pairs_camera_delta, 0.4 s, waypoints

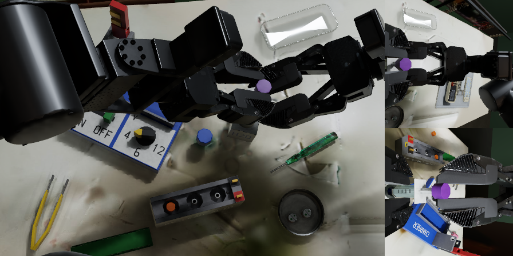R 99 -35 807, -89 34 31, -26 -93 27, 20. L 91 -54 737, 74 0 67, 26 92 -28, 20. Camera 857, 8 -31 -95

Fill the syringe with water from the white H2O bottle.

R: position x=+0 y=+0 z=+0 grip=-13 | L: position x=+3 y=-6 z=-17 rotation rx=+0.3 ry=+0.4 rz=+0.0 grip=-12
